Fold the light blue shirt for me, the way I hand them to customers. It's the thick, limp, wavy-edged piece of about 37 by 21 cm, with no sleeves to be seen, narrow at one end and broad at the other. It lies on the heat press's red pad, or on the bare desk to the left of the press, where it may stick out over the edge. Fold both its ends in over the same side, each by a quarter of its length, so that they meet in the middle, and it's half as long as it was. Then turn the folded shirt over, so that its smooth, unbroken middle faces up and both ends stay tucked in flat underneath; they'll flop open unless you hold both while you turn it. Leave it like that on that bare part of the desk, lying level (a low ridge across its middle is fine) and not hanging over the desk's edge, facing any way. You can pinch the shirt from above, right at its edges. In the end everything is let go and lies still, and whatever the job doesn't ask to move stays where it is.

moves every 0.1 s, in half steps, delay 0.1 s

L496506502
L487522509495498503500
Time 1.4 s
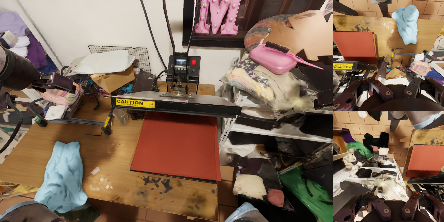C552 R599582312507588547401501513087 L417580334506587549401500512087

L468546521487498505500
L445578533479496507500
L418612541470496507500
L387646544462494504500
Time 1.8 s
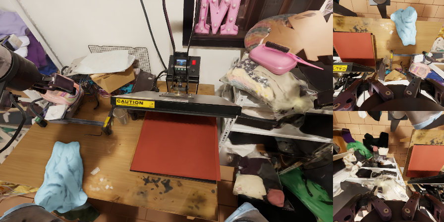C552 R599582312507588547401501513087 L414585336504589545401498511087

L358678539454492499500
L328704526451490492500
L361664515461492491500
L342678496462492484500
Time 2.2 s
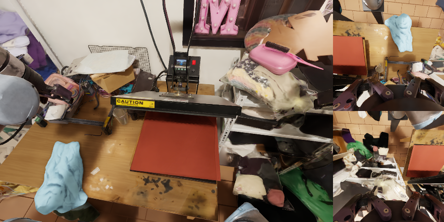C552 R599582312507588547401501513087 L399604341502596528400499508087

L328692474463490477500
L361656472472492481500
L344676449471488475500
L338688425473486467500
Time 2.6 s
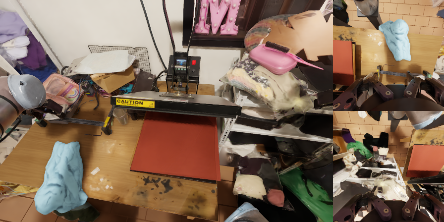C552 R599582312507588547401501513087 L380625340508599513400507504087

L371652435481488472500
L366666413482486466500
L370670395488484464500
L371678376492482459500
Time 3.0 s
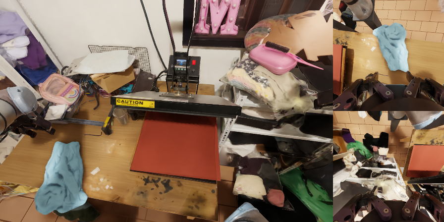C552 R599582312507588547401501513087 L363645332520598505402520498087

L400638397494486467500
L414630394498484467500
L429616400500486470500
L441602407502486474500
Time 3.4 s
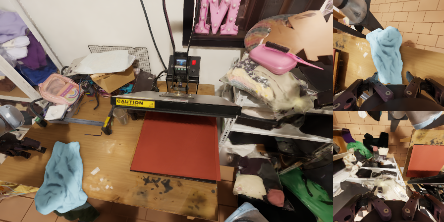C552 R599582312507588547401501513087 L349664319534594503406534491087

L455582424502488478500
L473554449503492485500
L484532470502496492500
L492518484
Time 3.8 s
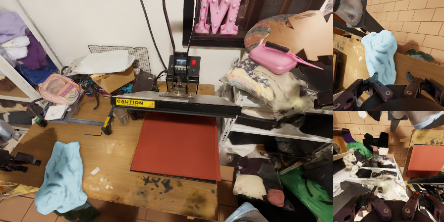C552 R599582312507588547401501513087 L343674309542591506411543486087

L496510493
L498506496
hold
hold
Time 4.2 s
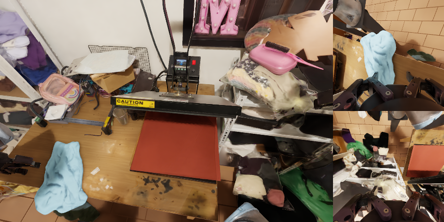C552 R599582312507588547401501513087 L343675308543590507411544486087

hold
hold
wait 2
L506506506500500500478
L510512510500500500478
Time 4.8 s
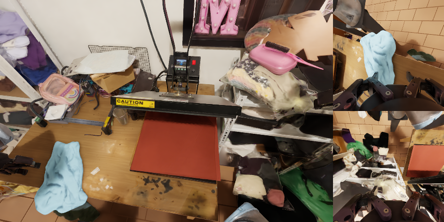C552 R599582312507588547401501513087 L342676308543590507411544486087

L513518516500500500478
L517520518
L512518514500502500487
L512518514500502500478
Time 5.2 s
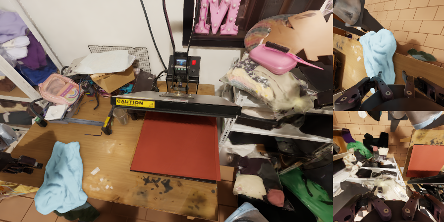C552 R599582312507588547401501513087 L344677309543590507411544486065

L511518512500502500478
L510518510500502500478
L510518510
L506514508500502500486
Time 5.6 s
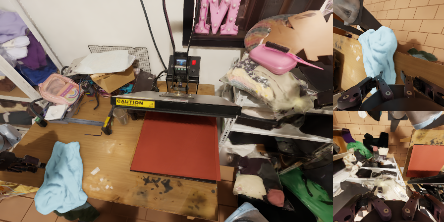C552 R599582312507588547401501513087 L345680311543590507411544487050

L506514506
L505514504
L504514503
L504514503
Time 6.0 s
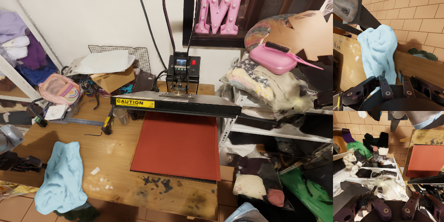C552 R599582312507588547401501513087 L346681311543590506411544487043

L503510501
L503510501
L503510501
L503510501
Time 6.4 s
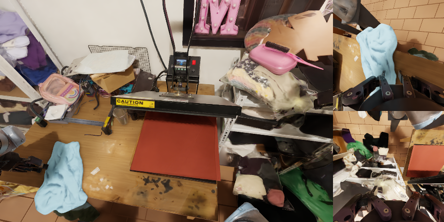C552 R599582312507588547401501513087 L346683311543590506411544487043

L503510501
L503508501
L504506503500500500485
L504506503500500500485
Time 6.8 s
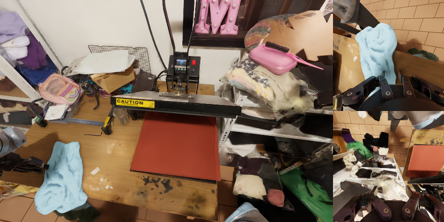C552 R599582312507588547401501513087 L346684311543590506411544487043

L505506502500500500485
L505506502
L505506502499500498482
L505504502499500498489
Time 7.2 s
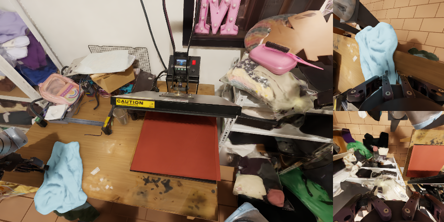C552 R599582312507588547401501513087 L346685312543590506411544487028

L505502502499500498471
L505500502500500500471
L503498501500500500476
L503494501500502500482
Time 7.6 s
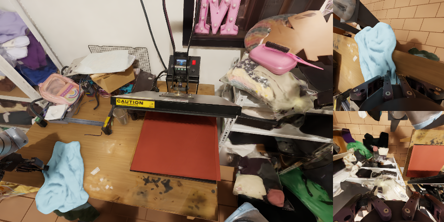C552 R599582312507588547401501513087 L347685312544590506411544487014

L500494500500502500490
L501494502500502500491
L499494503500500500491
L499496503
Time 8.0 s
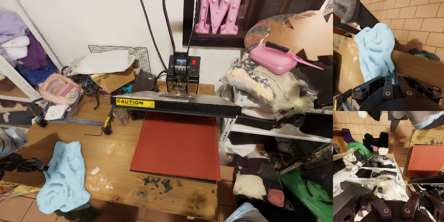C552 R599582312507588547401501513087 L347685311544590506411544487009

L499496503
L499496503
L499496503
hold
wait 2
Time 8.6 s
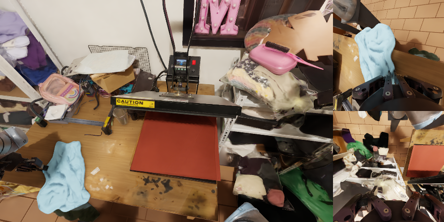C552 R599582312507588547401501513087 L347684312544590506411544487009

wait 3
L502494499497494511490
L502486499494486523490
L501480497493478533490
L503474496492472540490
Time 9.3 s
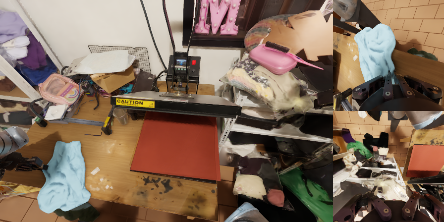C552 R599582312507588547401501513087 L347683312540591506410541485009

L503480496489472544490
L502486495488472545490
L503492494488472545490
L503496494487472543490
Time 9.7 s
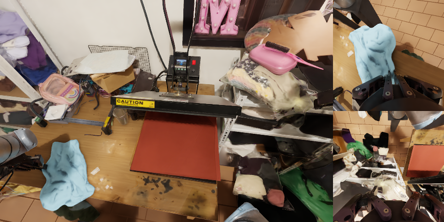C552 R599582312507588547401501513087 L347681312523597506407523473009

L504498491487466539490
L504498491487460532490
L505500488492456523490
L507500487494452514490
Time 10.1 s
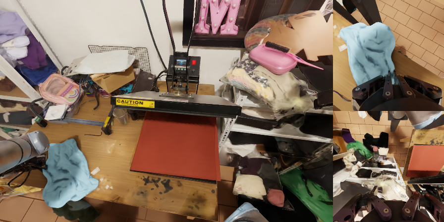C552 R599582312507588547401501513087 L348680311506600502409506459009

L509500486498450508490
L510500488499450503490
L511500487499450503490
L512502489500450500490
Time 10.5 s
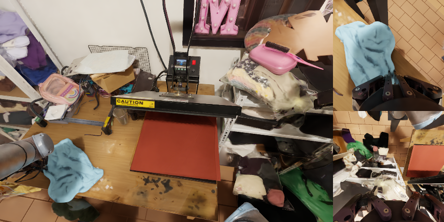C552 R599582312507588547401501513087 L349680310502600501419502442009

L514502488500450500490
L517502489500448500490
L519502490500448500490
L520502491500448500490
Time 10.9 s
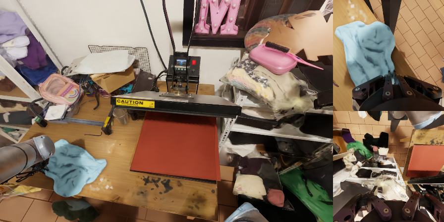C552 R599582312507588547401501513087 L351680308501600501433502426009

L520510491500450500490
L521518493500452500490
L515518494500464500520
L512514496500476500520
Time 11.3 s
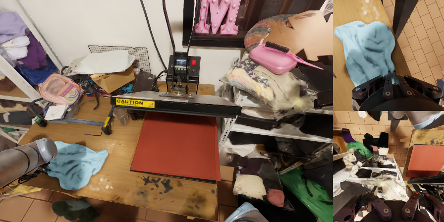C552 R599582312507588547401501513087 L353681308501600502450502413009

L507510496500486500520
L504508498500494500520
L504506498500498500518
L501504497
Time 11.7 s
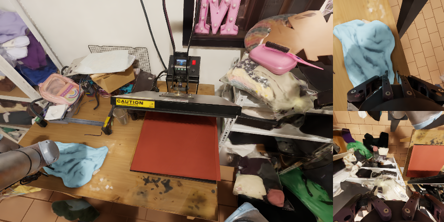C552 R599582312507588547401501513087 L354682307501600502457502410028

L501504497
hold
hold
hold
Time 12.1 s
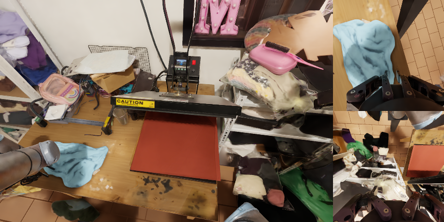C552 R599582312507588547401501513087 L354683307501600502457502410029

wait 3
L500486500500500500510
L500474500500500500510
L500470500500498500510
L499460503500498500520
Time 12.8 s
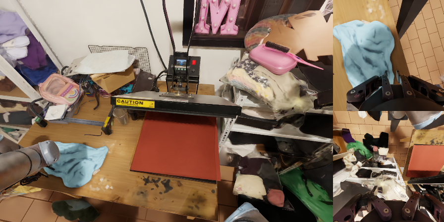C552 R599582312507588547401501513087 L354682307501600501457502410032

L499456503500498500515
L499452503500500500510
L499450503500500500510
L499450503500500500505
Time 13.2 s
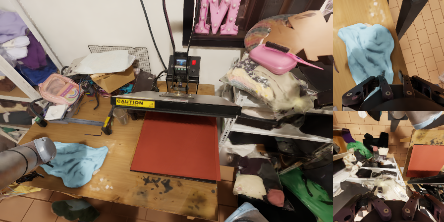C552 R599582312507588547401501513087 L354677307501600501457502410047

L498450501
L498462501
L498472501
L500484500
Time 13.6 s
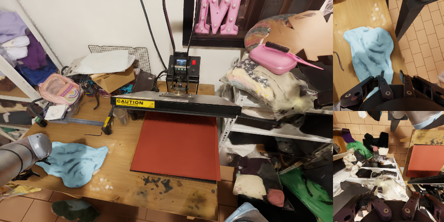C552 R599582312507588547401501513087 L354672307501600501457501410050

L501490502
L501494502
L499496503
hold
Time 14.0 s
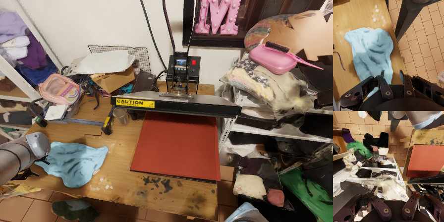C552 R599582312507588547401501513087 L354670307501600501457501410050

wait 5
L497500504499506498500
L493500508498512496500
L487498514497520495500
L480498517497528490500
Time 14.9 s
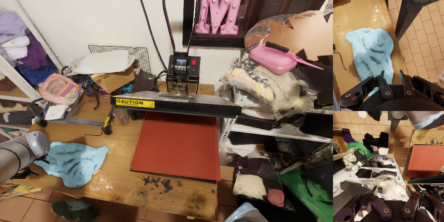C552 R599582312507588547401501513087 L354670308501600501455502411050

L474498523498536488500
L469498528499544485500
L463498533500550482500
L458498536500556479500
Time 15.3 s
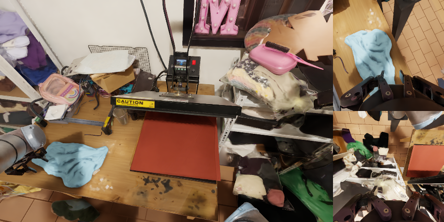C552 R599582312507588547401501513087 L351669311506600500443503418050

L450500538502560478500
L444500539503564476500
L439504539507566476500
L435506539511568474500
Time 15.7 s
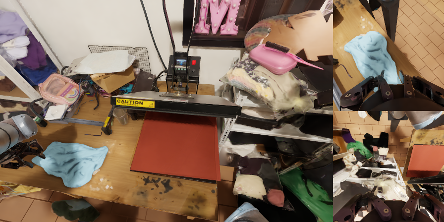C552 R599582312507588547401501513087 L346669315515599498425510434050

L431508537513568473500
L430510535516566471500
L428512531519566472500
L429514529522562473500
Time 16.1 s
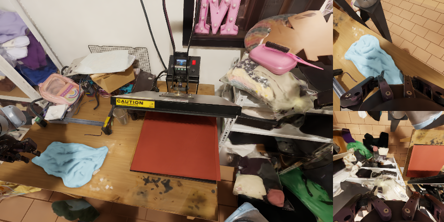C552 R599582312507588547401501513087 L338670320525597497411521459050

L429516524523560474500
L430518521524556476500
L432518518523552479500
L438518515524546481500
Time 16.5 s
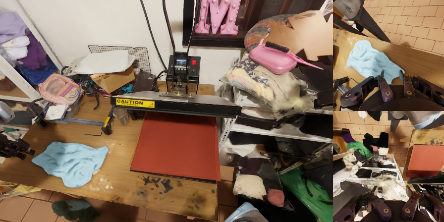C552 R599582312507588547401501513087 L329671324535594498407534485050

L445516511522540482500
L452516507519534485500
L462512504516526487500
L471510502511518492500
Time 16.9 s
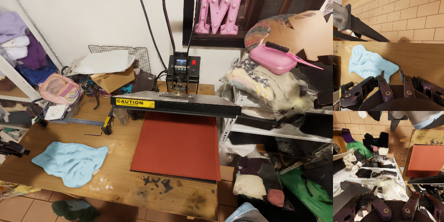C552 R599582312507588547401501513087 L322673326541591500409541505050

L482508500506512494500
L490506498503506496500
L495504498
L496502497
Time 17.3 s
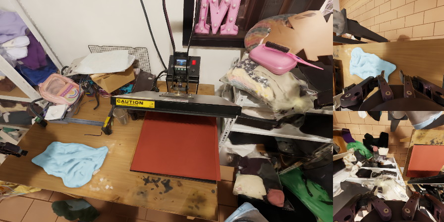C552 R599582312507588547401501513087 L320674326544590501411544512050

hold
hold
hold
hold
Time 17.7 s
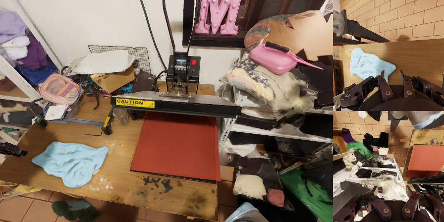C552 R599582312507588547401501513087 L320674326544590500411544512050

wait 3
R489510501501500502500
R463538504500498509500
R421582505500498518500
R372630502499496528500
R326678492497494538500
R353650492497494533500
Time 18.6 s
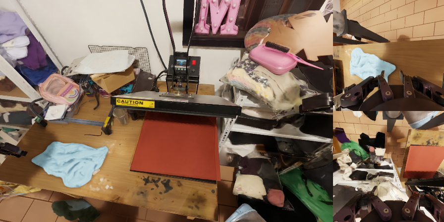C552 R591590313501588547401495512087 L319674326545590500411544512050

R327676476496494539500
R308696459493494542500
R344660462493496533500
R326678445490496537500
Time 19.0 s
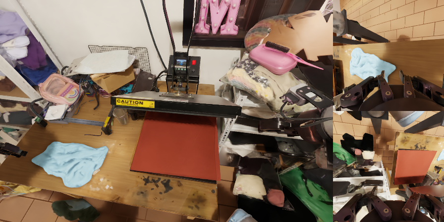C552 R570611311486588545403479510087 L319674326545590500411544512050

R322684429486496537500
R359646439488496529500
R361648429486496530500
R378632431487496527500
